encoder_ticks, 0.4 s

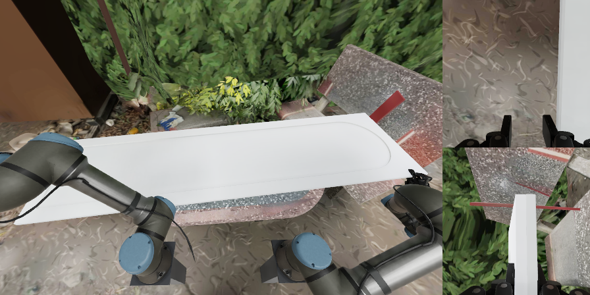R joints -159 -156 -77 47 148 84, 371 -998 101, 97 -21 -8, -8 1 -100, 21. L joints -15 -129 -71 -69 92 69, 316 986 88, 0 1 -100, 10 -99 -1, 35. Camera -129 8 911, 65 0 -76, -1 -100 -1
244,268,1176,2578,3727,3009,21,1876,577,1238,1266,3091,2830,35

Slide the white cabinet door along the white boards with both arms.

240,257,1208,2558,3730,3008,0,1868,596,1209,1272,3089,2825,36
